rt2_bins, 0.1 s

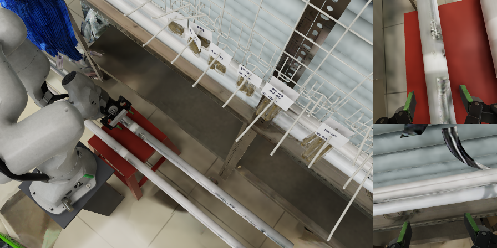R 348 -547 682, 83 0 -55, -1 -100 -2, 88. L 276 425 2, 16 -48 -86, -98 0 -18, 77. Camera 58 -85 1443, 24 20 -95, 63 -78 0

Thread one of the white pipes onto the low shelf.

0 128 128 128 128 128 128 0 128 128 128 128 128 128 33
